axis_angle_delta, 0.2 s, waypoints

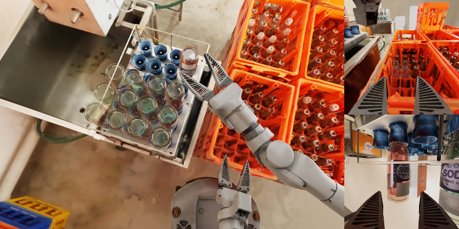R 731 219 1105, 77 64 0, -64 77 -1, 88. L 454 43 909, 86 -22 -45, -25 -97 0, 68. Base. Camera 442 270 1639, 24 2 -97, 5 -100 -1

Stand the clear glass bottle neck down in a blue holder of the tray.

right position: -1.4 -1.0 1.3; rotation: -0.05 0.23 -0.97 1.1; gripper: 9.0
left position: 0.0 0.0 0.0; rotation: -0.25 -0.05 -0.97 0.3; gripper: 7.0
base: 0.0 0.0 0.0
